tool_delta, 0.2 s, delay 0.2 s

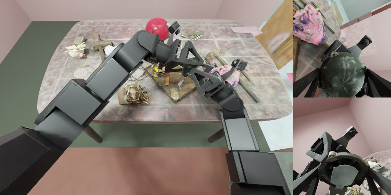R 151 317 291, -78 -41 48, 27 46 84, 78. L 143 313 297, 92 36 -11, 27 -84 -47, 78. Base. Camera 531, 0 87 49, 100 0 0

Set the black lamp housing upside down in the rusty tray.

R500500500500500500520 L500500500500500499459 B500500500
